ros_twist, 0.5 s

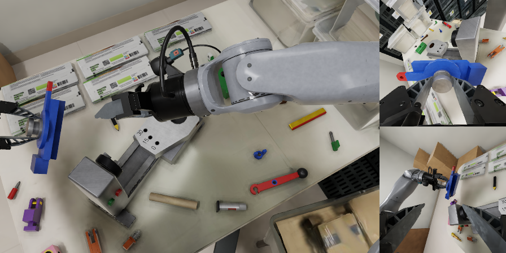R 425 9 311, 40 80 -44, 23 -55 -80, 82. L 543 171 203, -8 -70 -71, -70 55 -46, 40. Camera 117 23 809, 41 -21 -89, -47 -89 0

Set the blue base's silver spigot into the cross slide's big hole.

right_twist: {linear: {x: 0.023, y: 0.081, z: -0.014}, angular: {x: 0.10, y: 0.08, z: 0.02}}
right_gripper: {position: 0.082}
left_twist: {linear: {x: -0.025, y: -0.014, z: 0.054}, angular: {x: -0.44, y: 0.29, z: 0.22}}
left_gripper: {position: 0.000}
